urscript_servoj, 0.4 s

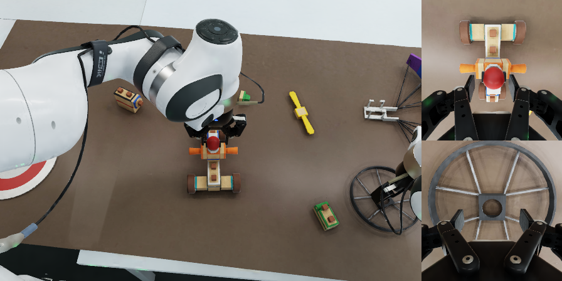R joints 35 -34 -41 -164 -31 134 -5, 338 -409 44, 0 0 -100, 48 -87 0, 76. L joints -27 0 -22 -120 0 120 129, 399 45 141, -1 1 -100, -12 99 1, 55. Camera -7 8 859, 49 6 -87, 10 -99 -1
servoj([0.6192, -0.5904, -0.7103, -2.8555, -0.5464, 2.3337, -0.0789]) # right
rq_move(33) # right
servoj([-0.4675, -0.0010, -0.3788, -2.0882, -0.0002, 2.0864, 2.2523]) # left
rq_move(94) # left

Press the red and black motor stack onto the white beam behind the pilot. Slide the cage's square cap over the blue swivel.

rq_move(32) # right
servoj([-0.4229, -0.0904, -0.3294, -2.0419, -0.0339, 1.9692, 2.2230]) # left
rq_move(95) # left
